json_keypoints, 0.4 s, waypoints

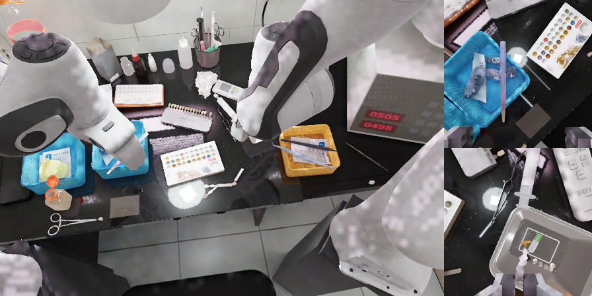R 299 -214 86, -2 2 -100, 62 -78 -2, 7. L 229 135 164, -1 0 -100, -70 -72 1, 77. Camera -110 -60 728, 48 -6 -88, -14 -99 -1
{"right": {"points": [301.5, -216.1, 205.7, 290.9, -203.8, 86.1, 307.5, -224.5, 85.4]}, "left": {"points": [230.1, 135.7, 283.7, 195.8, 100.5, 164.0, 263.1, 169.8, 163.3]}}

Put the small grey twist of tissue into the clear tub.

{"right": {"points": [318.1, -232.7, 199.2, 314.2, -222.5, 79.3, 321.6, -241.9, 79.2]}, "left": {"points": [230.9, 135.3, 283.3, 196.0, 99.9, 163.6, 264.3, 170.3, 163.1]}}
